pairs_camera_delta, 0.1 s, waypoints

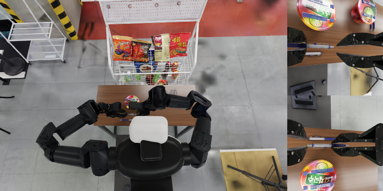R -47 139 1252, -39 33 86, 0 -93 36, 17. L -138 144 1284, 60 27 75, 2 94 -35, 8. Camera 1354, -1 -35 -94

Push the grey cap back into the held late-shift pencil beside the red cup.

R: position x=+3 y=-6 z=+0 rotation rx=+0.7 ry=+0.6 rz=+0.3 grip=+1 | L: position x=+0 y=+0 z=+0 rotation rx=+0.2 ry=-0.2 rz=+0.2 grip=-8
